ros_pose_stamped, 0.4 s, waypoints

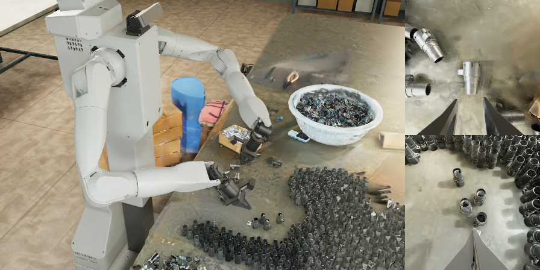R 633 -191 90, 69 10 -72, 14 -99 -1, 0. L 511 148 47, -41 -8 -91, -20 98 1, 30. Camera 899 -1446 1310, -29 77 -56, 94 35 0
right_pose: {position: {x: 0.6330, y: -0.1912, z: 0.0895}, orientation: {x: -0.925, y: -0.062, z: -0.375, w: 0.030}}
right_gripper: {position: 0.0000}
left_pose: {position: {x: 0.5111, y: 0.1479, z: 0.0470}, orientation: {x: 0.099, y: -0.971, z: 0.017, w: 0.215}}
left_gripper: {position: 0.0305}

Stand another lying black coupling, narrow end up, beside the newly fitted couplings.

right_pose: {position: {x: 0.6329, y: -0.1912, z: 0.0893}, orientation: {x: -0.925, y: -0.062, z: -0.375, w: 0.030}}
right_gripper: {position: 0.0400}
left_pose: {position: {x: 0.5065, y: 0.1474, z: 0.0375}, orientation: {x: 0.100, y: -0.971, z: 0.016, w: 0.214}}
left_gripper: {position: 0.0319}
